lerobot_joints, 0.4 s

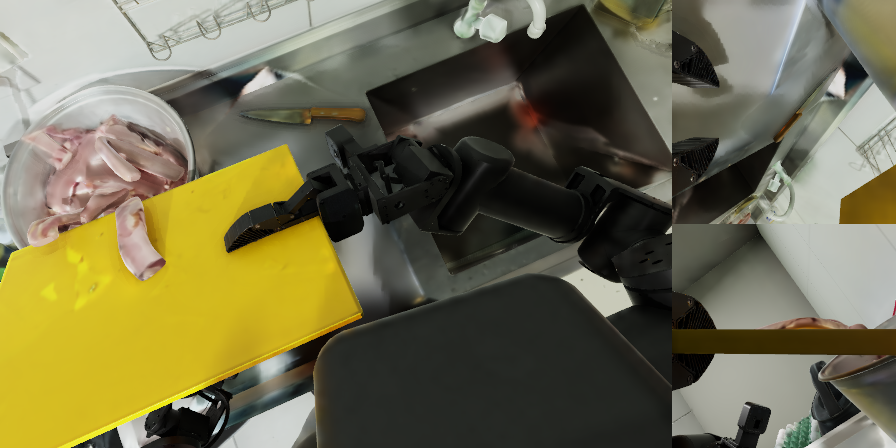R joints -10 -35 38 -132 -169 16 -38, 252 127 308, -1 100 1, -57 0 -82, 8. L joints 62 21 19 -133 52 24 -37, 213 174 68, 65 -70 -30, -34 -62 70, 46. Camera 159 34 780, 14 -6 -99, -39 -92 0
{"right_j1.pos": -9.8, "right_j2.pos": -34.6, "right_j3.pos": 38.1, "right_j4.pos": -131.8, "right_j5.pos": -169.2, "right_j6.pos": 16.0, "right_j7.pos": -37.9, "right_grip.pos": 8, "left_j1.pos": 61.5, "left_j2.pos": 21.3, "left_j3.pos": 19.2, "left_j4.pos": -133.1, "left_j5.pos": 51.7, "left_j6.pos": 23.6, "left_j7.pos": -36.6, "left_grip.pos": 43}

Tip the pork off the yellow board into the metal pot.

{"right_j1.pos": -8.1, "right_j2.pos": -31.8, "right_j3.pos": 35.4, "right_j4.pos": -132.3, "right_j5.pos": -171.2, "right_j6.pos": 13.2, "right_j7.pos": -42.3, "right_grip.pos": 0, "left_j1.pos": 61.5, "left_j2.pos": 21.3, "left_j3.pos": 19.2, "left_j4.pos": -133.1, "left_j5.pos": 51.7, "left_j6.pos": 23.6, "left_j7.pos": -36.6, "left_grip.pos": 42}
